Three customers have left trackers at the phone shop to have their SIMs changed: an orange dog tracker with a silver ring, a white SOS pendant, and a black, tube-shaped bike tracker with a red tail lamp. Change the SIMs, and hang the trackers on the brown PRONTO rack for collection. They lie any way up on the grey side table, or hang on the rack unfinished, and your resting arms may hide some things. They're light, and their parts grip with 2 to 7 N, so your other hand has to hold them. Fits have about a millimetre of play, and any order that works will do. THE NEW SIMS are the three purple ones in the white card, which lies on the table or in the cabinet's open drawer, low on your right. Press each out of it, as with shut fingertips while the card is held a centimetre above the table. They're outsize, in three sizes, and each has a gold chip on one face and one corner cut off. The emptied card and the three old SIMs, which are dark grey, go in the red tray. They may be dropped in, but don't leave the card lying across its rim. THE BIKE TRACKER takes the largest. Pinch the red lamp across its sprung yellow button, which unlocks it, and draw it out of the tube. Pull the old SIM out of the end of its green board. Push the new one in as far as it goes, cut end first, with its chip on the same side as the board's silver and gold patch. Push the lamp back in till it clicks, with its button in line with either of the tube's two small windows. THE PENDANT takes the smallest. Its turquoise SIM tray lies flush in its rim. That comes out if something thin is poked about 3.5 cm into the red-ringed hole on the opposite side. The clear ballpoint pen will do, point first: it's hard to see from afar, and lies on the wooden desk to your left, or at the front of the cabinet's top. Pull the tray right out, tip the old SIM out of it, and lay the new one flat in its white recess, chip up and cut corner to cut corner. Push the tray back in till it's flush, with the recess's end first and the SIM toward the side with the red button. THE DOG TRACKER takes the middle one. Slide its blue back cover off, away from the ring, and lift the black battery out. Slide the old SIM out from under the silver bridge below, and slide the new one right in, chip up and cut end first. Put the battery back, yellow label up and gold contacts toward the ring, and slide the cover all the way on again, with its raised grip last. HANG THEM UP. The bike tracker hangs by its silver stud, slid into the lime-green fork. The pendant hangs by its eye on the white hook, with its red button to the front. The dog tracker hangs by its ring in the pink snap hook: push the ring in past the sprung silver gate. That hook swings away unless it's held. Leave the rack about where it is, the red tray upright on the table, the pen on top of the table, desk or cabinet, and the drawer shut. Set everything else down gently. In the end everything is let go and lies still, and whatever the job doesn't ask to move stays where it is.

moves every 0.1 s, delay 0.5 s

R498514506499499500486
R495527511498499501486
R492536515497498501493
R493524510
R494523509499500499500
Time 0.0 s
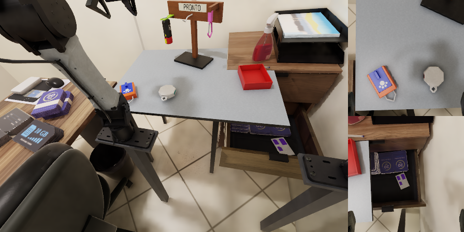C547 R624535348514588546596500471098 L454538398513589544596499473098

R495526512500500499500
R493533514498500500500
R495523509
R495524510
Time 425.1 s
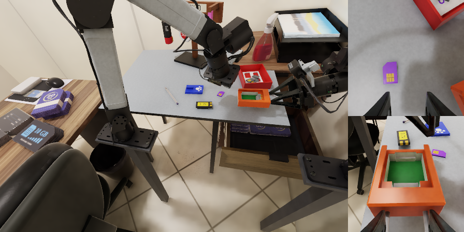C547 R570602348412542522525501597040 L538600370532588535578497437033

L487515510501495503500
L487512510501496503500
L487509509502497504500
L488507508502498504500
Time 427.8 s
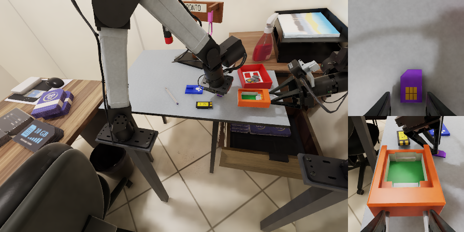C547 R570602348412542522525501597040 L534614376525589538582502443033

L502503497
L502503497
L502503497
L502503497
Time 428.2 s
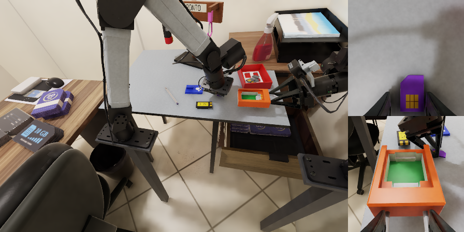C547 R570602348412542522525501597040 L535616377525589538582502443033

L502503497
L501503497
L501503497
L501503497
L501503497
L500503497
L500502498
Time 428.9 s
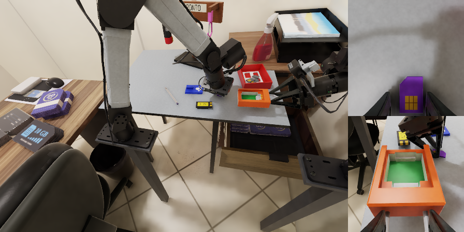C547 R570602348412542522525501597040 L535616377526589539582502443033

L500502498
L500502498
L500502499
L499502499
L499502499
L500502499
L499502498
L500502498
L499502499
L499502499499500500495
L500502499499500500495
L499502499499500501490
L498502499499500501490
L498502499499500501490
L498502499499500501490
L498502498499500501495
L499502498499500501495
L498502498499500501495
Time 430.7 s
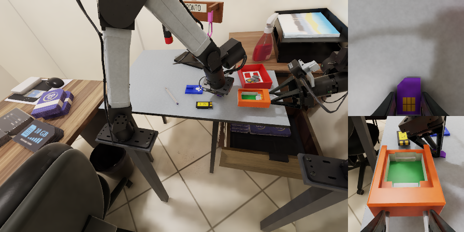C547 R570602348412542522525501597040 L536616377526589538582501442021

L498502499499500501505
L498502499
L498502499
L499502499
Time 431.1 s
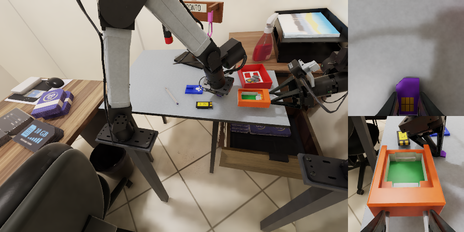C547 R570602348412542522525501597040 L536616377526589538582501442020

L499502499
L499502498
L499502498
L499502499
L499502499
L499502499
L499502499
L499502499
L504477500500500498500
L510453502501500495500
L515436497502502494500
L523420494504504490500
L528427499506503486500
L522435506507508486500
L510446512506513490500
L509447509506519492500
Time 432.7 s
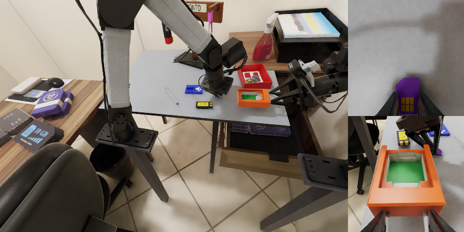C547 R570602348412542522525501597040 L533615375521592534581504442020

L511444507507523491500
L515444501507526491500
L517445498507527491500
L520446490507528490500
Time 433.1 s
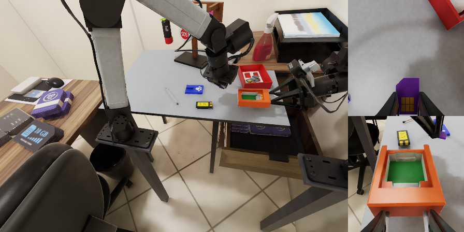C547 R570602348412542522525501597040 L537602373526591533578501437020

L523448483507529490500
L524453479506529491500
L525458476505530492500
L526458474505531492500
